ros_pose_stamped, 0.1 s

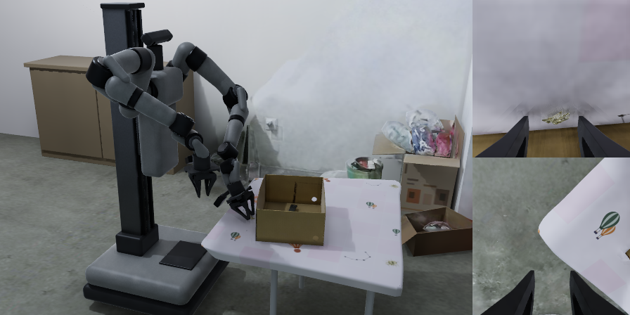R 310 -310 170, 1 0 -100, 71 71 1, 27. L 406 -112 15, 50 -5 -86, 9 100 0, 37. Camera 917 -1654 830, -32 88 -34, 94 34 0
right_pose: {position: {x: 0.3104, y: -0.3096, z: 0.1698}, orientation: {x: 0.382, y: 0.924, z: 0.004, w: 0.006}}
right_gripper: {position: 0.0274}
left_pose: {position: {x: 0.4062, y: -0.1121, z: 0.0154}, orientation: {x: 0.041, y: 0.964, z: -0.012, w: 0.262}}
left_gripper: {position: 0.0374}

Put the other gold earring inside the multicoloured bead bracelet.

right_pose: {position: {x: 0.3103, y: -0.3097, z: 0.1698}, orientation: {x: 0.382, y: 0.924, z: 0.004, w: 0.006}}
right_gripper: {position: 0.0288}
left_pose: {position: {x: 0.4091, y: -0.1112, z: 0.0112}, orientation: {x: 0.041, y: 0.964, z: -0.012, w: 0.263}}
left_gripper: {position: 0.0377}
